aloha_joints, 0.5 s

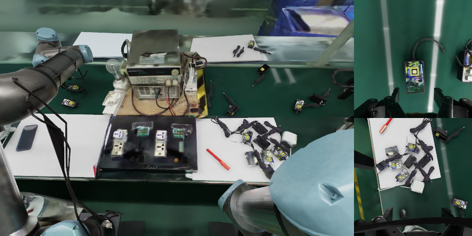R joints 40 -96 98 -92 -90 51, 391 -558 309, 0 0 -100, 98 -17 0, 88. L joints 101 -43 66 -115 -73 -78, 730 660 59, -1 30 -96, -100 0 1, 67. Camera 73 -3 755, 53 1 -85, 2 -100 0
[1.766, -0.757, 1.147, -2.016, -1.278, -1.363, 0.76, 0.703, -1.673, 1.714, -1.609, -1.573, 0.883, 1.00]

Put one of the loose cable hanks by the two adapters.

[1.728, -0.974, 1.218, -1.869, -1.287, -1.347, 0.76, 0.703, -1.673, 1.714, -1.609, -1.573, 0.883, 1.00]
